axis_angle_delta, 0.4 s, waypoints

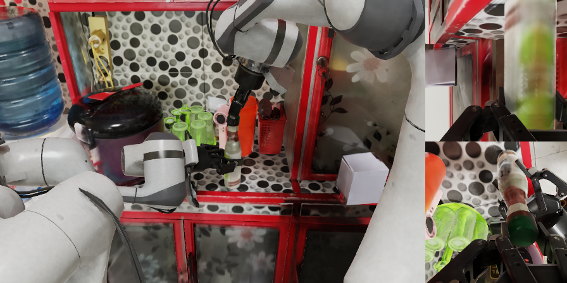R 542 0 241, 8 31 -95, -97 26 0, 35. L 547 -9 99, 47 -83 -29, 87 50 -1, 52. Camera -317 -4 709, 84 6 -54, 6 -100 -2

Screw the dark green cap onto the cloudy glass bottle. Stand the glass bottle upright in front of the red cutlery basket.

right position: 0.0 0.1 -2.4; rotation: -0.94 -0.34 0.01 0.5; gripper: 0.0
left position: 0.1 -0.1 -0.2; rotation: 0.88 -0.19 0.44 0.2; gripper: 1.2
